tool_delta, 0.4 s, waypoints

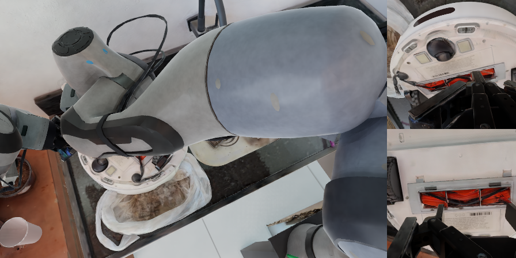R -200 633 299, -2 100 1, 74 2 -67, 81. L -305 628 265, 38 90 22, -52 1 85, 0. Camera 947, 0 90 44, 100 0 0

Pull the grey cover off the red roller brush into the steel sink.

R490490503498500494501 L496506506501496505500
